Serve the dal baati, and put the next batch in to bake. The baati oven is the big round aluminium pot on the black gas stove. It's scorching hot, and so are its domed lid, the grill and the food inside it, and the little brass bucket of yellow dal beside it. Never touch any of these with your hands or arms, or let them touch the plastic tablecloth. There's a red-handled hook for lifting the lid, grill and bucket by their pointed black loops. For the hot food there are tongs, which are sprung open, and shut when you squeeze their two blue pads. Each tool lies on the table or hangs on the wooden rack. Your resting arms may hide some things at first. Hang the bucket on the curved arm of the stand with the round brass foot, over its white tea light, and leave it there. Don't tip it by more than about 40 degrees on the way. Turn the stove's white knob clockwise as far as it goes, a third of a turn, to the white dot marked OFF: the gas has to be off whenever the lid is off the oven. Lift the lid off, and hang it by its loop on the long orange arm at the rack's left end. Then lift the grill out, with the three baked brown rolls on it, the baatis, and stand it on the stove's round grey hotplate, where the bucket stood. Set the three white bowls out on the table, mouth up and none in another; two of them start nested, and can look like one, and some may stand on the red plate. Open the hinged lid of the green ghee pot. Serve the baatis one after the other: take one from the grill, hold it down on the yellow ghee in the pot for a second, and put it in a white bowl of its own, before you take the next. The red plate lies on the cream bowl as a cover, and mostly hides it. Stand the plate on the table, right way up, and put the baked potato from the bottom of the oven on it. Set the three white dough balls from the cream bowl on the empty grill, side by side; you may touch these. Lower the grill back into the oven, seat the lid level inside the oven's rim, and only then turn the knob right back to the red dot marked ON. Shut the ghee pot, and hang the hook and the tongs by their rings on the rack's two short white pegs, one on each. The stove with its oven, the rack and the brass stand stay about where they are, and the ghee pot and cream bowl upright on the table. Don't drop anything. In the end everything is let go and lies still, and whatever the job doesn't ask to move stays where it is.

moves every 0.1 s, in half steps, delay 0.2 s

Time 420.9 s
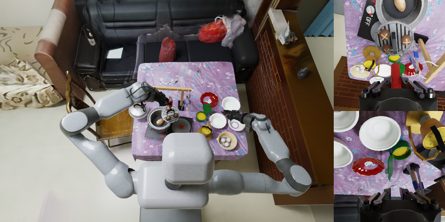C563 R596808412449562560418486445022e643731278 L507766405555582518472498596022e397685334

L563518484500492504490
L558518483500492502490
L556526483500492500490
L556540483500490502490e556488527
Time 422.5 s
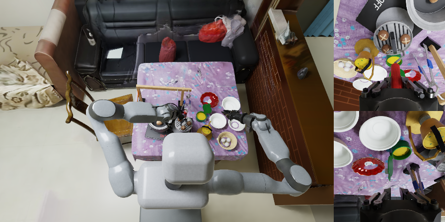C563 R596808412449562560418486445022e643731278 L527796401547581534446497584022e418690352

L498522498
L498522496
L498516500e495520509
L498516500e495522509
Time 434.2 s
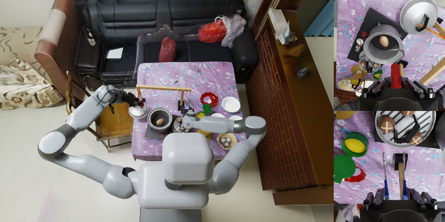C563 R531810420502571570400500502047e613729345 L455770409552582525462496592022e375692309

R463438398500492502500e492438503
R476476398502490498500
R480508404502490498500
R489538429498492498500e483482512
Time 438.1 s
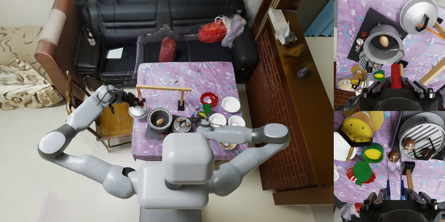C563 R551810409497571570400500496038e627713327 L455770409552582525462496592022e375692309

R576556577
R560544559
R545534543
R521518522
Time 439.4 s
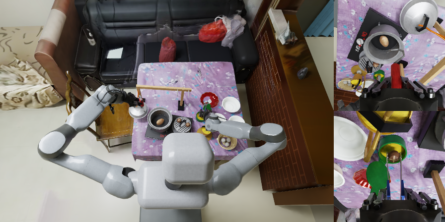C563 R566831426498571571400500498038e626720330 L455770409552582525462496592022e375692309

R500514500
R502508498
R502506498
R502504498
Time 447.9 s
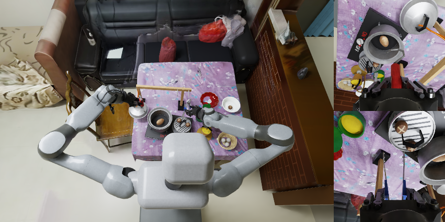C563 R526804414461571559417500445047e627708325 L455770409552582525462496592022e375692309

R470508482500492500500
R489506491
R500504496
R500504498
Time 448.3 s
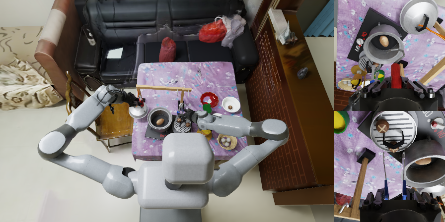C563 R518805409457571556421500439047e623707330 L455770409552582525462496592022e375692309

R502504498
R502504498
hold
hold
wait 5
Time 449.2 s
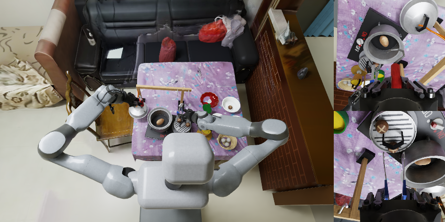C563 R518805409458571556420500440047e623707331 L455770409552582525462496592022e375692309

R500514500500502500500
R502528498
R501542494
R502548498
R502542500
R502534498
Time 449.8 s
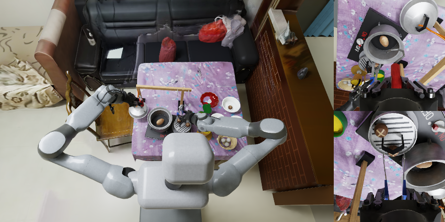C563 R518812409458571556420500440047e622709333 L455770409552582525462496592022e375692309

R500516500
R498506500
R498500502500502500482
R498500502500502500482
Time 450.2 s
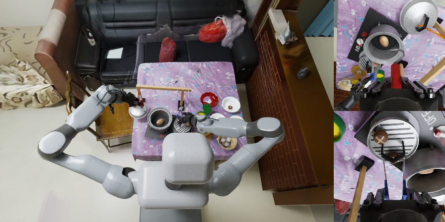C563 R518816408458571556420500440047e621711334 L455770409552582525462496592022e375692309

R496498500500500500487
R496498500500500500492
R498498500500500500492
R498498500500498500492
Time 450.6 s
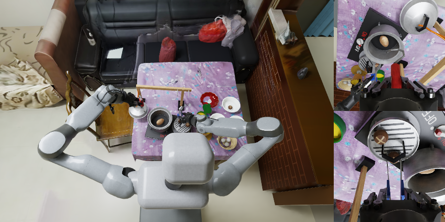C563 R518816409459572556419500441038e621711335 L455770409552582525462496592022e375692309

hold
hold
hold
hold
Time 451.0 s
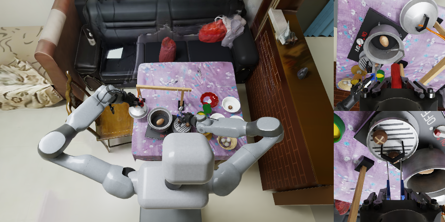C563 R518816408458572556420500440038e621711335 L455770409552582525462496592022e375692309

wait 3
R497482504
R493464509
R515452522502502502490
R542456531
R580476543502506500490
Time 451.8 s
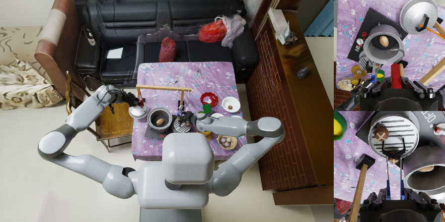C563 R519810411458572555420500440038e623709331 L455770409552582525462496592022e375692309

R600494546502510500490
R608510541500510500490
R608518539500510500490
R607532533500510500490
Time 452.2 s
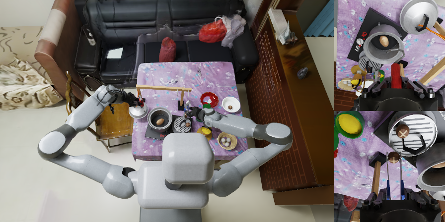C563 R538809419460572558418500443037e629710322 L455770409552582525462496592022e375692309

R602544526500508500490
R597552520500508502490
R593554519498508500490
R572546513498508500490
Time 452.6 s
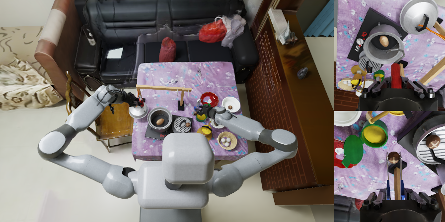C563 R555816424462571560416500446037e633713317 L455770409552582525462496592022e375692309

R552532510
R524520501
R510508501
hold
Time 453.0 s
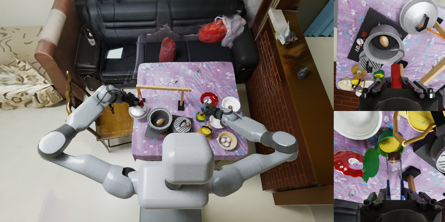C563 R566823426464571561414500449037e634716315 L455770409552582525462496592022e375692309

hold
R496520502
R495538505
R496554498
R496556498
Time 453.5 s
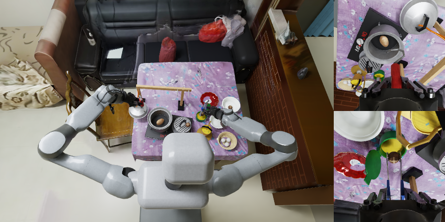C563 R566827427464571561414500449037e633717318 L455770409552582525462496592022e375692309

R498544496
R498532498
R498514500
R500508498
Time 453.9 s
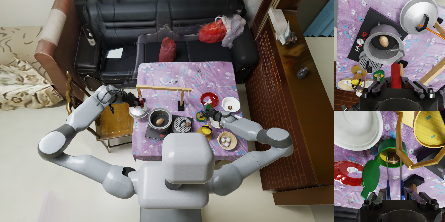C563 R565834427464571561414500449037e631719321 L455770409552582525462496592022e375692309

R500506496
R500506496
R500506496
R500506496
R500506496
R500506496
R500506496
R500504496
R500504496
R500504496
R500504496
R500504496
R500504496
R500504496
R500504496
R500504496
R500486496
R500468496
R509442495
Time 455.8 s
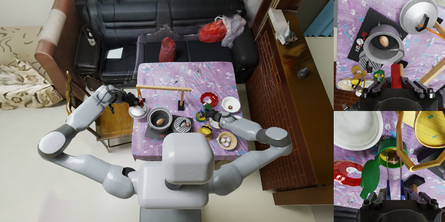C563 R565834426464572560414500449037e632718321 L455770409552582525462496592022e375692309

R520422496502498502490
R554436477504494502490
R584454462504492502490
R608476459502494502490
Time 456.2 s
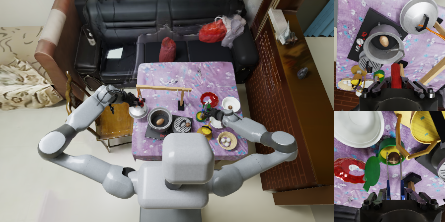C563 R569824422462572558416500445037e636718310 L455770409552582525462496592022e375692309

R613476472504494503490
R621482483502496502490
R622486491502496502490
R620488495504494502490
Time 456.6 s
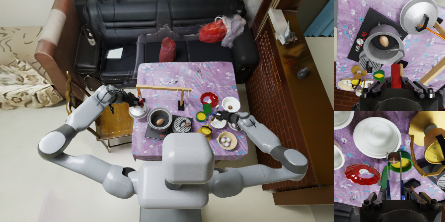C563 R593821413457572554421499438037e642725292 L455770409552582525462496592022e375692309

R622494495504494500490
R624498493502494500490
R624498493500492500490
R624504491500492498490
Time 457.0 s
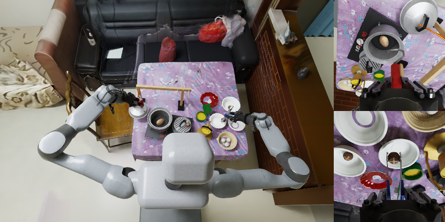C563 R612820411453571553425499434037e642727288 L455770409552582525462496592022e375692309

R620504492500492496490
R586534494498494496490
R552560498
R519572490496496497490
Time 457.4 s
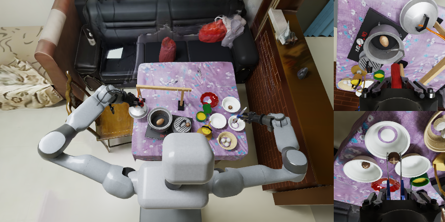C563 R634821410450570551429500430037e641724297 L455770409552582525462496592022e375692309

R505566491
R500548498
R498536500
R500516504500500500514
